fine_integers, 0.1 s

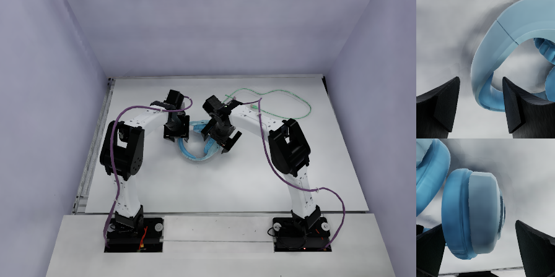R 332 6 56, 17 8 -98, -58 -80 -16, 87. L 369 159 41, 27 -14 -95, -6 -99 13, 55. Camera -173 35 952, 51 0 -86, 0 -100 0
33172,644,5591,-28541,9450,-2127,8689,36919,15863,4065,29726,-565,4127,5483

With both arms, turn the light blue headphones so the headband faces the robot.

33055,581,4798,-28679,9451,-2352,8200,36894,15828,3427,29402,-1899,3161,5172
